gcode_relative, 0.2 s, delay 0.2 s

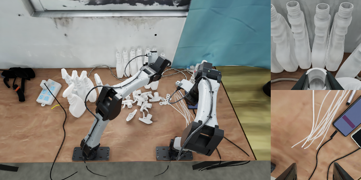R 227 -309 214, 11 -5 -99, 69 -71 12, 42. L 486 -103 214, 87 9 -49, 10 -99 -1, 20. Camera -153 -7 899, 55 -1 -84, -1 -100 1

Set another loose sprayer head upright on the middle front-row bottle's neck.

T1 G91 G1 X0.0 Y0.0 Z0.0 A0.0 B0.0 C0.0 S42.5
T2 G91 G1 X-6.5 Y6.6 Z19.5 A-0.4 B-0.1 C-0.8 S0.0
